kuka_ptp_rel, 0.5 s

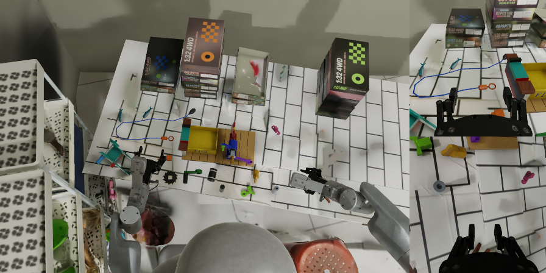R joints 79 92 -104 -118 25 17 26, 389 -301 102, 50 34 -80, 86 -27 43, 29. L joints 22 8 -2 -121 -6 25 -8, 459 229 125, 96 -13 -27, -13 -99 0, 69. Camera 68 54 1236, 38 -1 -93, 2 -100 2

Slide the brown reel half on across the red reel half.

R: PTP_REL {A1 -1.85, A2 6.90, A3 -4.59, A4 6.02, A5 15.26, A6 -10.85, A7 -3.25}
R: GRIP(29.9)
